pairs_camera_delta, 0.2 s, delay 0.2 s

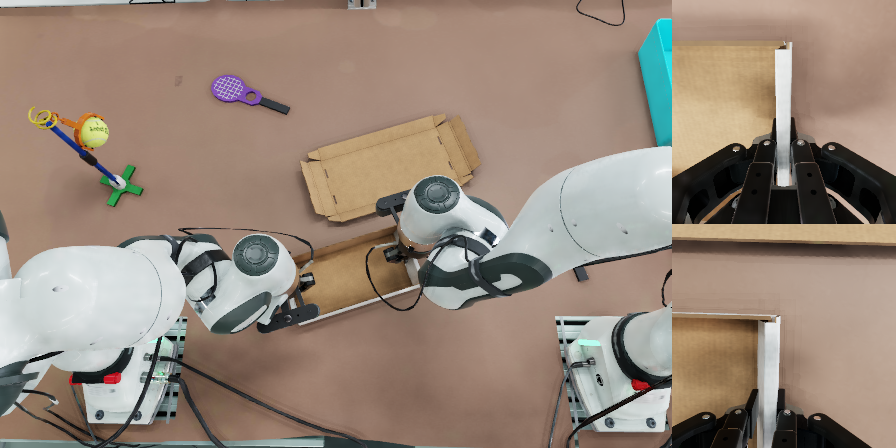R 169 76 1036, 2 34 94, 95 -30 8, 19. L -104 159 1022, 5 32 95, -95 30 -5, 9. Camera 1036, -4 -33 -94

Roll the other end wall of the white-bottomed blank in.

R: position x=+1 y=+1 z=+0 rotation rx=-0.1 ry=+0.1 rz=+0.1 grip=-19 | L: position x=-3 y=+0 z=+1 rotation rx=-0.1 ry=-0.3 rz=+0.1 grip=-9
